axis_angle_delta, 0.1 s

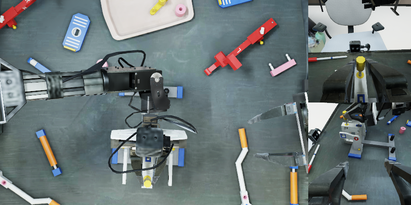R -45 -211 186, -16 91 -38, 99 17 -1, 59. L -135 8 151, -96 3 -26, 2 100 6, 14. Camera 3 6 871, 3 -2 -100, 0 -100 2

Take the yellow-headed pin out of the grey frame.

right position: 0.0 0.0 0.0; rotation: 0.09 0.47 -0.88 0.1
left position: -0.1 -0.3 5.1; rotation: -0.94 0.34 -0.01 2.8; gripper: 0.0
